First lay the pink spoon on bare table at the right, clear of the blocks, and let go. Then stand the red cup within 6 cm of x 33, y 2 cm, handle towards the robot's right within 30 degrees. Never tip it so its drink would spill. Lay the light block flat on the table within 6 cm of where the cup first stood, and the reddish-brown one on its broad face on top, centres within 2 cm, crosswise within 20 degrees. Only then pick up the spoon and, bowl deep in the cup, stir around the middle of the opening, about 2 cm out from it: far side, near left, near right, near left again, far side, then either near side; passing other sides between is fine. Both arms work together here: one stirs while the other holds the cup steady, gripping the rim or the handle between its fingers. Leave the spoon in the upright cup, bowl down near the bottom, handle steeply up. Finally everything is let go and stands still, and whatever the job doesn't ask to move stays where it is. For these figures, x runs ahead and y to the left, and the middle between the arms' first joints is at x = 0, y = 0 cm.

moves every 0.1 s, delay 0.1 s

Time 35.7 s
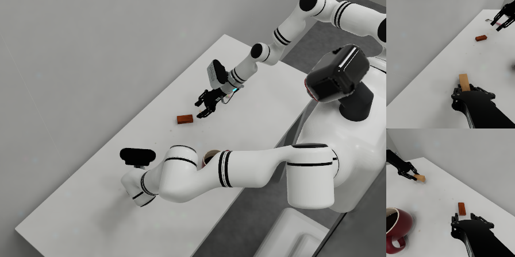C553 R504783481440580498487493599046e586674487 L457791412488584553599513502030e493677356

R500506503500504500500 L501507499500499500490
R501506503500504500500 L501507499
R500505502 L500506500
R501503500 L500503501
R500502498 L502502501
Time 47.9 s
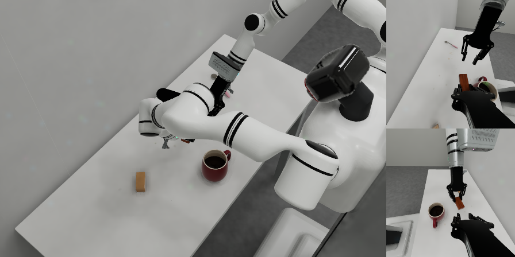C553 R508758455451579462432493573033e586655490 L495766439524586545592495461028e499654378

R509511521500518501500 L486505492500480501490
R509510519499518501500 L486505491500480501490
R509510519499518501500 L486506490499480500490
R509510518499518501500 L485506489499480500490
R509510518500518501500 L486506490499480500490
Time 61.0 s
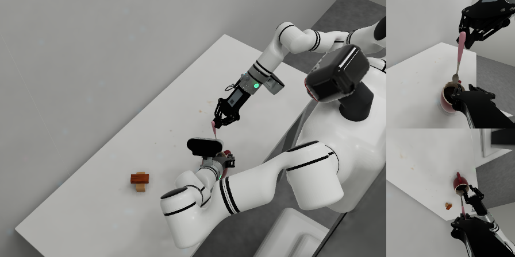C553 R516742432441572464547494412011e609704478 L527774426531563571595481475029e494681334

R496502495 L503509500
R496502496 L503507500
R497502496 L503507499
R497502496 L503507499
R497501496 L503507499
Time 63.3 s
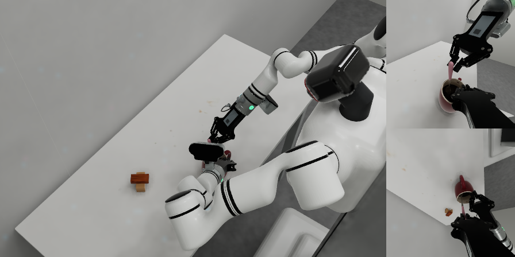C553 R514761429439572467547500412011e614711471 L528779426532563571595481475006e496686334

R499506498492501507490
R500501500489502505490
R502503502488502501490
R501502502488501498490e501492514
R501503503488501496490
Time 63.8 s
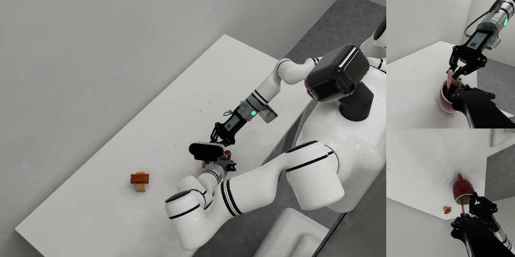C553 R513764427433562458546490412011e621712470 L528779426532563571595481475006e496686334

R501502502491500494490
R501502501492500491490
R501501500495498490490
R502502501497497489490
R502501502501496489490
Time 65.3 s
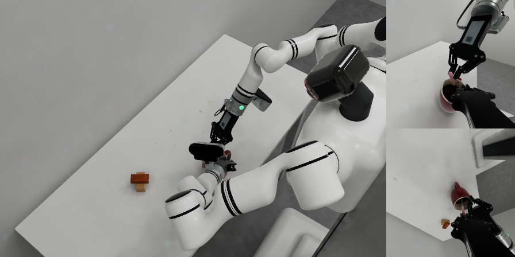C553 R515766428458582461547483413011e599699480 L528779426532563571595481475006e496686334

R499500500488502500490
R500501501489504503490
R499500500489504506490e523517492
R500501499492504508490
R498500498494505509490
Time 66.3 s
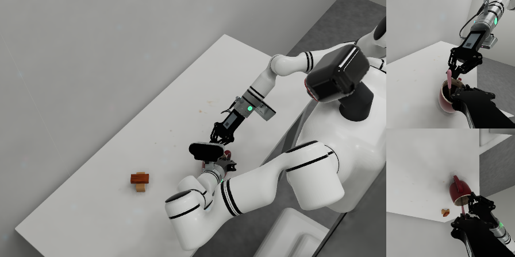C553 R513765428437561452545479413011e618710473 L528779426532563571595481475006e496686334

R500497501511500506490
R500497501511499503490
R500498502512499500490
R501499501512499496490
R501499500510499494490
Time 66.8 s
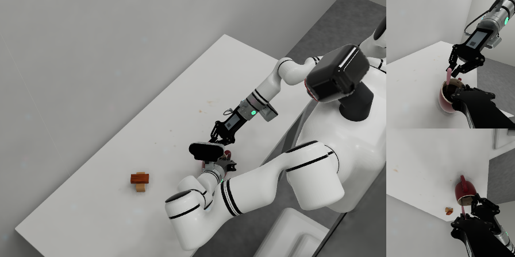C553 R513765429434566464546498411011e621712470 L528779426532563571595481475006e496686334

R499498499502499499490
R498499499494500505490
R500502501489501504490
R502504502488502502490
R501502502488502499490
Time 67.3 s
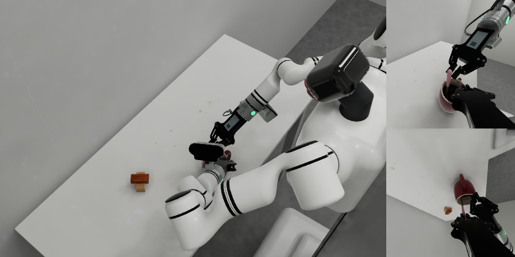C553 R513764428433563460547494412011e620712470 L528779426532563571595481475006e496686334

R503503501489501495490
R501501502491500493490
R501502501492499491490
R502502501495498490490
R502501501497497489490
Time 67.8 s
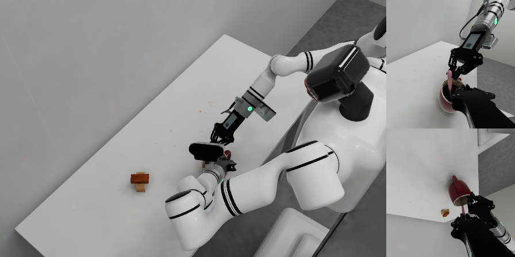C553 R514766427440562450544474414011e617709474 L528779426532563571595481475006e496686334

R503504509493499494490
R503507515489502500490
R505510516488504500490
R503504506492503499490
R502502505493502500490
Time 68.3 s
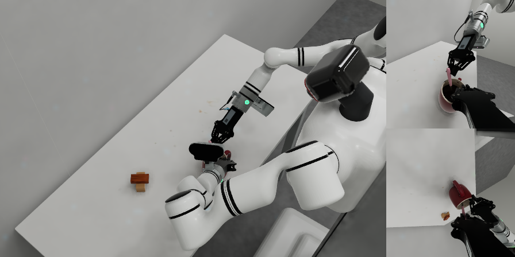C553 R515768432443558442542460419011e614709474 L528779426532563571595481475006e496686334

R502502506493502501490
R502504507493502500490
R502502504494501500490
R501502504495502500490
R501501504495501501490
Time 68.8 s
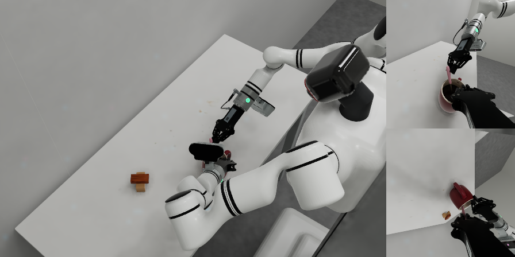C553 R516770435441552438540452422011e613710473 L528779426532563571595481475006e496686334

R501502504495501501490
R501501503496501500490
hold
hold
R499498500
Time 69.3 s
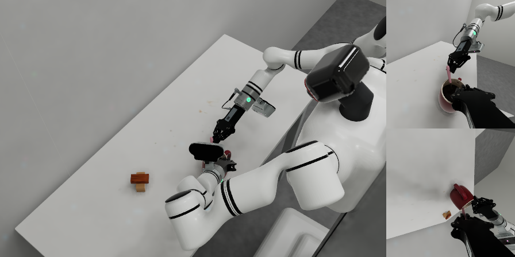C553 R516771437440548436539448424011e612710472 L528779426532563571595481475006e496686334

R499498500
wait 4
R500500500500500501522 L500500500500500500519
R500500500500500501522 L500500500500500500519
R501501500499500499518 L500499500500500500515
L500497502
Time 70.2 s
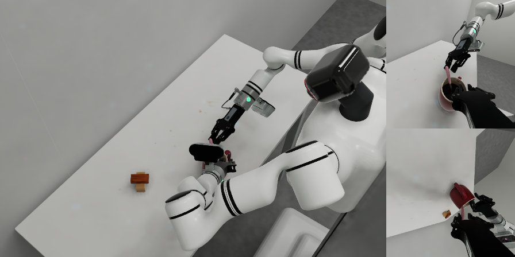C553 R516771437439547436540448424029e612710472 L528780425531564571595481475022e496686334

L500498502
L499498502
L499498502
R510489511 L495478499
R520477521 L491459496
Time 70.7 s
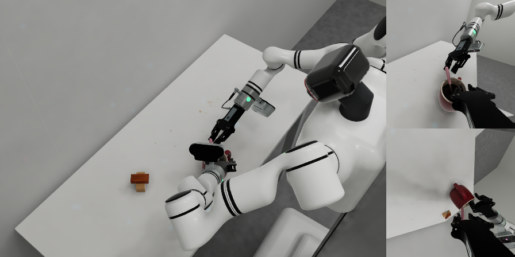C553 R517770437440547436540447425031e613710472 L528778425532563571595480475023e496684334

R522470527 L482455482
R520467524 L478461469
R514473516 L484480476
R509484511 L493494491
R506489506e507499501 L500501497
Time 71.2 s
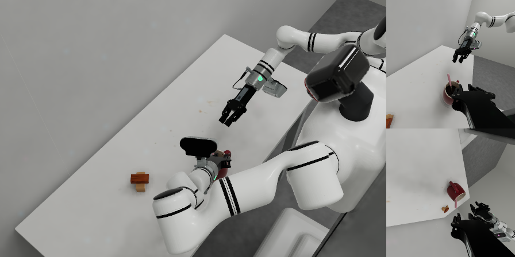C553 R525756446439547436540448425031e623705479 L522761418531563571595481475023e491668326

R504491505e506500500 L501501498
R504494502 L500501498
R503494502
R503494504
R503494504
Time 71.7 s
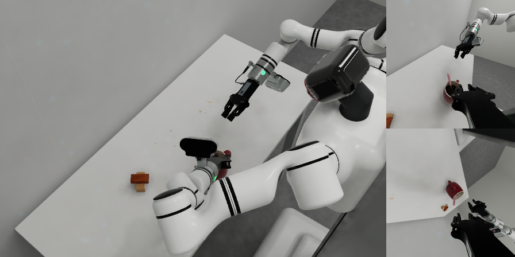C553 R526751448439547436540448425031e625704480 L522761417531563571595481475023e492668326

R503495503
R502496502
R502498502
hold
hold
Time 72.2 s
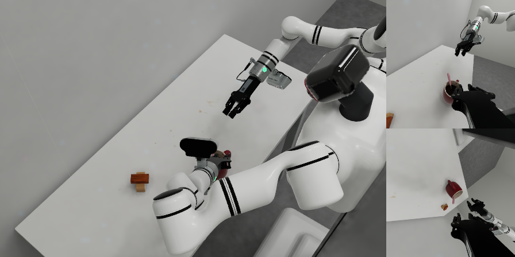C553 R527749449439547436540448424031e626704481 L522761417532563571595481475023e492668326

hold
hold
hold
hold
hold
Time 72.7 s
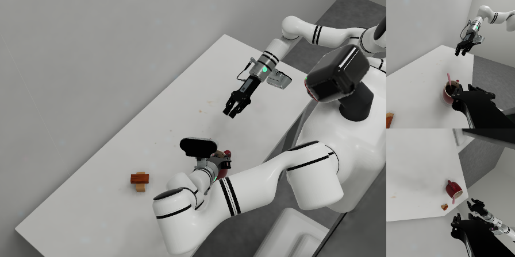C553 R528749449440547436540448424031e626703481 L522761417532563571595481475023e492668326

hold
hold
hold
hold
hold
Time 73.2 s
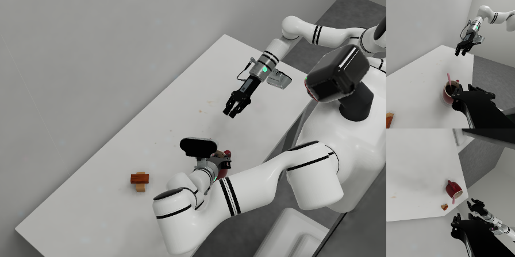C553 R528749449440547436539448424031e626703481 L522761417532563571595481475023e492668326

hold
hold
hold
hold
hold
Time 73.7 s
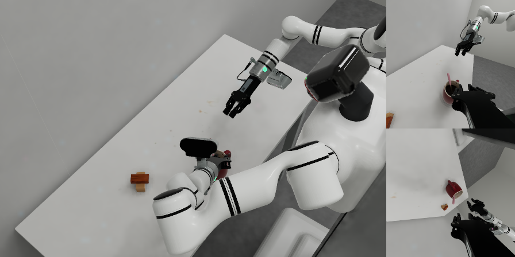C553 R528749449440547436539448424031e626703481 L522761417532563571595481475023e492668326

done
